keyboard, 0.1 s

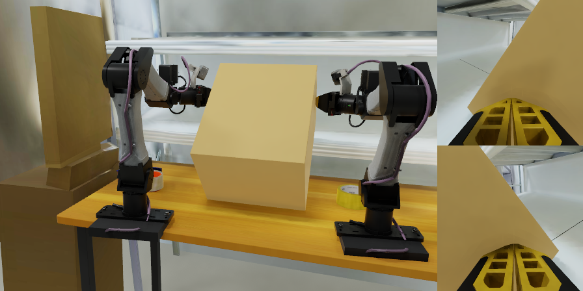R 310 160 1249, -68 1 73, 73 2 68, 0. L 3 157 1338, 96 1 26, 26 -2 -96, 0. Camera 461, 0 24 97, 100 -1 0

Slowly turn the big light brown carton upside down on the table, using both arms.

R> r3 w5 k1 L> a1 r2 w5
